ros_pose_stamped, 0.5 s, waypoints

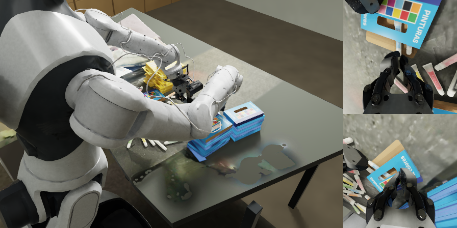R 564 -64 28, 18 34 -92, 45 -86 -23, 0. L 536 40 15, 13 -51 -85, -96 14 -23, 0. Camera -187 -634 844, 50 55 -67, 74 -67 0
right_pose: {position: {x: 0.5639, y: -0.0642, z: 0.0278}, orientation: {x: -0.956, y: -0.218, z: -0.129, w: 0.148}}
right_gripper: {position: 0.0000}
left_pose: {position: {x: 0.5364, y: 0.0403, z: 0.0154}, orientation: {x: 0.606, y: -0.747, z: 0.247, w: 0.114}}
left_gripper: {position: 0.0000}

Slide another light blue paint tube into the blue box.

right_pose: {position: {x: 0.5642, y: -0.0647, z: 0.0281}, orientation: {x: -0.955, y: -0.219, z: -0.134, w: 0.145}}
left_pose: {position: {x: 0.5334, y: 0.0174, z: 0.0156}, orientation: {x: 0.609, y: -0.746, z: 0.246, w: 0.115}}
